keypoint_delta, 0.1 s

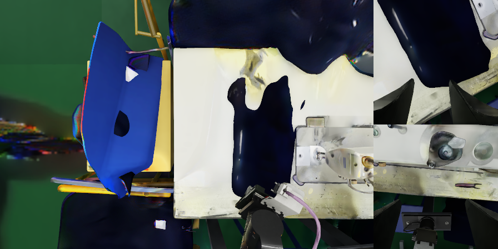R 597 506 -159, -6 90 44, 100 2 9, 87. L 183 641 -179, 36 74 56, 86 -4 -50, 46. Camera 803, -1 100 0, 100 1 0

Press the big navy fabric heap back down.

R500500500 L435475527501485523490480522
